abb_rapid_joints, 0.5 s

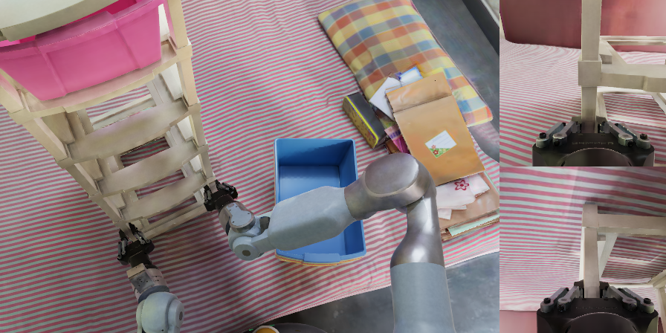R joints -154 -75 87 98 -67 -16 -53, 566 77 119, 76 26 -60, -33 95 0, 19. L joints 80 -74 -23 -117 -25 20 -35, 482 315 131, 88 31 -36, 33 -95 0, 19. Camera 106 45 1241, 40 -7 -91, -19 -98 0
T_ROB_R: MoveAbsJ [-154.0,-75.3,86.8,98.1,-66.7,-15.5,-53.5], vmax, fine, tool0;
T_ROB_R: g_MoveTo 19.3;
T_ROB_L: MoveAbsJ [80.0,-73.6,-23.3,-117.4,-25.0,20.4,-35.5], vmax, fine, tool0;
T_ROB_L: g_MoveTo 19.4;

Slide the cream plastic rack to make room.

T_ROB_R: MoveAbsJ [-153.6,-76.1,87.0,96.0,-66.0,-14.9,-51.8], vmax, fine, tool0;
T_ROB_R: g_MoveTo 10.9;
T_ROB_L: MoveAbsJ [79.1,-72.1,-21.4,-117.3,-26.4,19.3,-39.1], vmax, fine, tool0;
T_ROB_L: g_MoveTo 7.4;
